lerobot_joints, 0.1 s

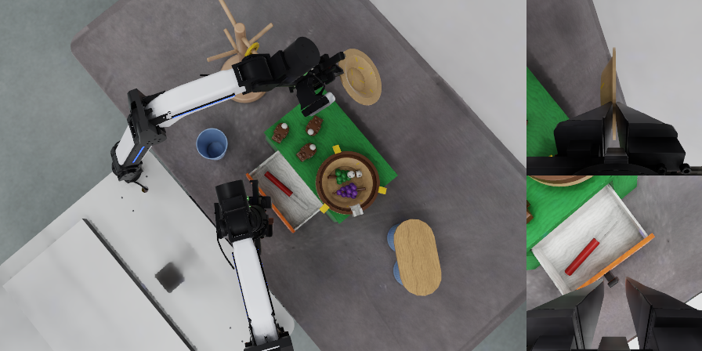R joints 64 97 87 -77 24 -77, 210 -53 166, 37 -14 -92, -62 -78 -13, 25. L joints -22 116 122 -41 2 94, 535 83 280, 72 -36 -59, 53 -27 81, 4. Camera 176 -70 1286, 7 9 -99, 75 -66 0
{"right_j1.pos": 63.7, "right_j2.pos": 96.9, "right_j3.pos": 87.1, "right_j4.pos": -76.9, "right_j5.pos": 24.3, "right_j6.pos": -76.9, "right_grip.pos": 29, "left_j1.pos": -22.1, "left_j2.pos": 116.1, "left_j3.pos": 122.3, "left_j4.pos": -40.8, "left_j5.pos": 2.5, "left_j6.pos": 93.7, "left_grip.pos": 4}

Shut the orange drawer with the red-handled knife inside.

{"right_j1.pos": 66.9, "right_j2.pos": 91.9, "right_j3.pos": 79.6, "right_j4.pos": -72.9, "right_j5.pos": 30.6, "right_j6.pos": -83.8, "right_grip.pos": 28, "left_j1.pos": -22.1, "left_j2.pos": 116.1, "left_j3.pos": 122.3, "left_j4.pos": -40.8, "left_j5.pos": 2.5, "left_j6.pos": 93.7, "left_grip.pos": 0}
